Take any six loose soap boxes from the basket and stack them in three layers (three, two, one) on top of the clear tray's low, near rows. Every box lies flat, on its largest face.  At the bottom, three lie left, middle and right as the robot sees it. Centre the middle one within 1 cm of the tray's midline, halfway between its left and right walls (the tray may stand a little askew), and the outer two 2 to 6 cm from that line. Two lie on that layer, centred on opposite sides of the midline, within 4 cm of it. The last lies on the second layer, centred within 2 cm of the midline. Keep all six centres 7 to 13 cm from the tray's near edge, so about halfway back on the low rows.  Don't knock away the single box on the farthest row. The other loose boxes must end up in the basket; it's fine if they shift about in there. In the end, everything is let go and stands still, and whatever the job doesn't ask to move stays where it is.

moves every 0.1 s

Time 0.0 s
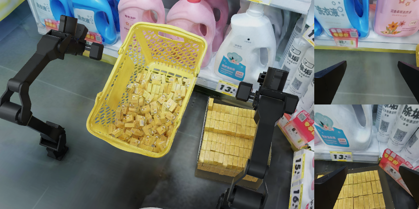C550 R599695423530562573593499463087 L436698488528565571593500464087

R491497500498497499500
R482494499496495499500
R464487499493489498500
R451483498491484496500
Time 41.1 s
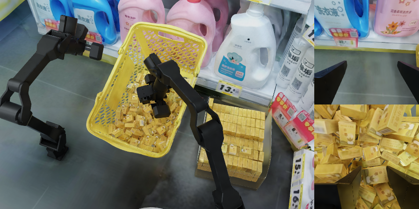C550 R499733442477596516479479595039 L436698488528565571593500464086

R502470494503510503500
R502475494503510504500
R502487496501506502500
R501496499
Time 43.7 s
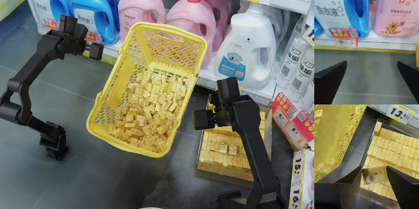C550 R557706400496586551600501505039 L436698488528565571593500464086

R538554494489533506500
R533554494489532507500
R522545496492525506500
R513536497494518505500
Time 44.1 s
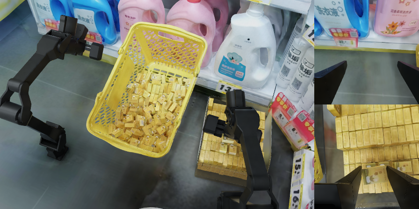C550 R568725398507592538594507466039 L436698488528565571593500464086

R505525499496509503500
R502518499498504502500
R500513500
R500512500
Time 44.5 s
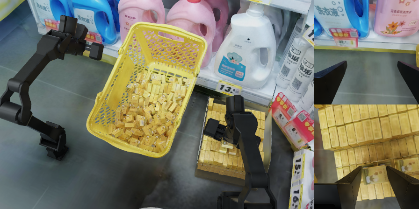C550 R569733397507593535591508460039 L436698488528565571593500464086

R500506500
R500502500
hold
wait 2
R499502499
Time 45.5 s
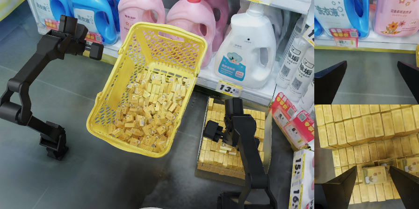C550 R569735397507593535591508460052 L436698488528565571593500464086

hold
R500493500
R500487500
R499474501501498499500
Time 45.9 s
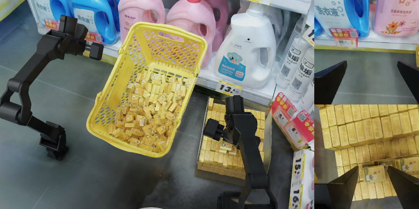C550 R569731397507593536591508460049 L436698488528565571593500464086

R498467501502496498500
R488453502506487496500
R478446504509479495500
R466443506511473495500
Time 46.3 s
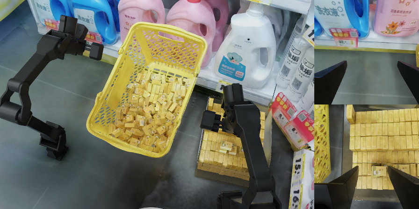C550 R563712399503589545598506481049 L436698488528565571593500464086

R460445508511471496500
R454449509511469495500
R453452510511469494500
R448458514512468491500
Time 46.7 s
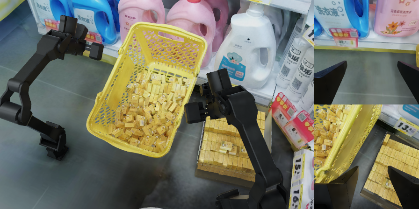C550 R544692404487581556597499524049 L436698488528565571593500464086

R446463518512469488500
R444477524510471484500
R444487529509474481500
R450509535504480479500
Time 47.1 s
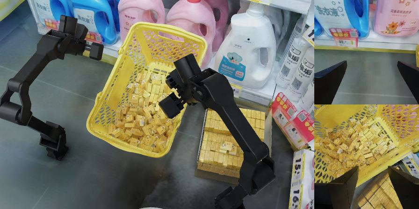C550 R522684414481578560577474558049 L436698488528565571593500464086

R457522540501484477500
R469538543497490478500
R476545543495494480500
R485551541493499485500
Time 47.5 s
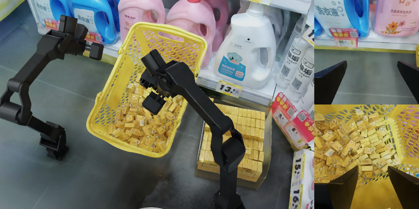C550 R509700431496584554558458570049 L436698488528565571593500464086

R490553541492502488500
R496551537491504492500
R499548533491505495500
R501535522493505498500
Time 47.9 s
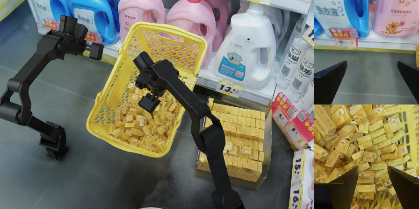C550 R508721444508590543557460571049 L436698488528565571593500464086

R501524514495504499500
R500511506
R500504502
R500500500
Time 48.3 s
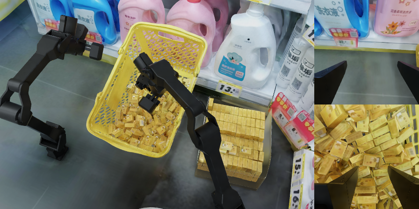C550 R508725447510591540559462571049 L436698488528565571593500464086

hold
hold
hold
hold
R500507503
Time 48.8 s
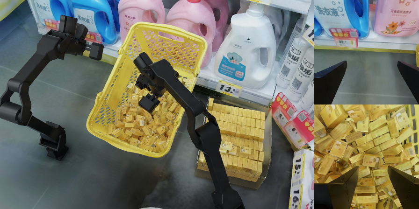C550 R508725447510591540559462571049 L436698488528565571593500464086

R501513506500499501500
R501518509
R502519510
R502516507
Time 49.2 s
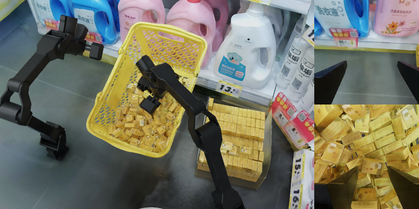C550 R509732450509591540559463571049 L436698488528565571593500464086

R501511505
R500508504
R500507504
R500504502
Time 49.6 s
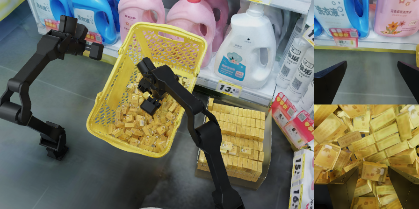C550 R509736451509591540559463571049 L436698488528565571593500464086

R500502501
R500500500501500500483
R500501500501499500483
R500501500500499500492
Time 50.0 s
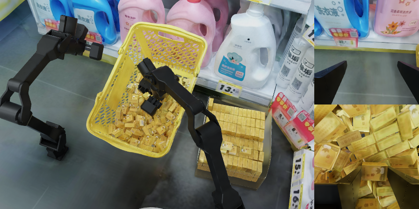C550 R509736451509591541559462572038 L436698488528565571593500464086

R500500500500500500495
R499494498500500500495
R499489496500500500495
R497481493501499500505
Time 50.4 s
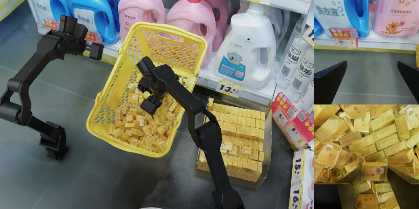C550 R509733450509591540558463572038 L436698488528565571593500464086

R496477491502498500500
R497469487504496501500
R497464484505494502500
R498470486504495502500
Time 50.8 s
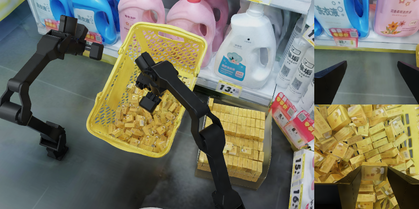C550 R507721446505589546555460573038 L436698488528565571593500464086

R500479490503496501500
R500491495
R500498498
hold
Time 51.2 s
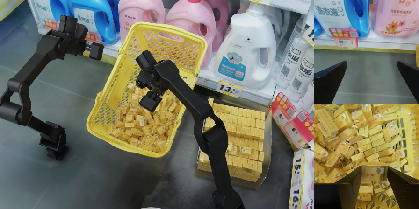C550 R507717444503588547554459574038 L436698488528565571593500464086

hold
hold
hold
R501492496501498501500
R501484491501495502500
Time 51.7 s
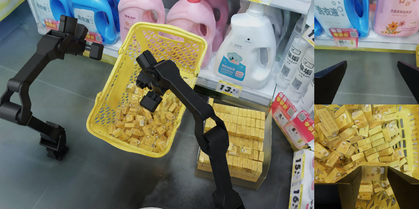C550 R507715443501588548553459574038 L436698488528565571593500464086

R504469481503490503500
R507458473504487504500
R512451465505485506500
R515449461506485507500
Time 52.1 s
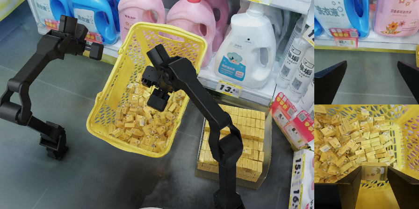C550 R511698432486584552542458580038 L436698488528565571593500464086

R522453458506486507500
R527456457506487508500
R537471458505490503500
R543485460504492499500
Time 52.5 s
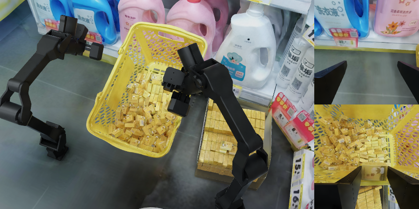C550 R523682416471579555533454583038 L436698488528565571593500464086

R551506467500495492500
R555520472496497489500
R555532476491500487500
R554538480488502487500
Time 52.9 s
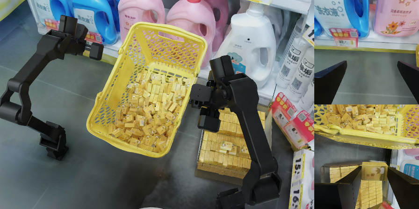C550 R546690405482586548524457587038 L436698488528565571593500464086

R552543483485503488500
R551545484484503490500
R548547484482503493500
R547549484480502495500
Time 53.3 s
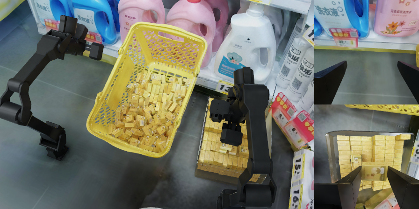C550 R566708398494596527524475594038 L436698488528565571593500464086

R540550486480500499500
R534552488480498503500
R520544492485497505500
R510536496490496506500
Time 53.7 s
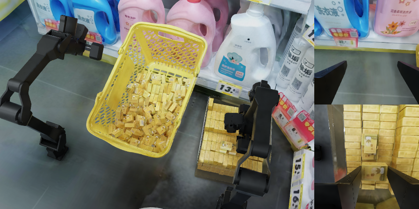C550 R578726393490599503521499598038 L436698488528565571593500464086

R502525499495497504500
R500519499
R500513500
R500511500
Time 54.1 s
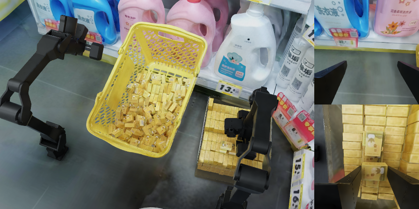C550 R578734393487599500519503598038 L436698488528565571593500464086

R500506500
R500503500
hold
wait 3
R500503500
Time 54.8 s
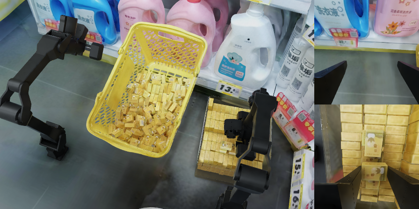C550 R578735393487599500519503598038 L436698488528565571593500464086

R500505500
R500504500500500500514
R500501499500500500514
R500500499500500500510
